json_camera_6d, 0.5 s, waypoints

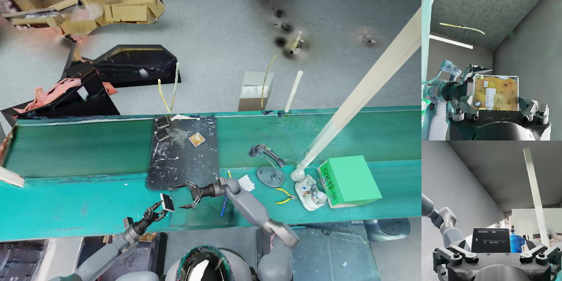R -166 274 1083, -92 10 -37, -31 -77 56, 102. L -211 301 1083, 74 -67 -3, -42 -42 -80, 80. Camera 1329, -1 -48 -88
{"right": {"position": [-0.166, 0.274, 1.083], "rotation": [0.232, -0.629, -0.742, -0.306, -0.772, 0.558], "gripper": 0.102}, "left": {"position": [-0.211, 0.301, 1.083], "rotation": [-0.528, -0.607, 0.594, -0.418, -0.422, -0.804], "gripper": 0.080}}

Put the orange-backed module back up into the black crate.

{"right": {"position": [-0.142, 0.272, 1.096], "rotation": [0.230, -0.632, -0.740, -0.303, -0.769, 0.563], "gripper": 0.103}, "left": {"position": [-0.268, 0.353, 1.096], "rotation": [-0.607, -0.560, 0.564, -0.200, -0.579, -0.790], "gripper": 0.068}}
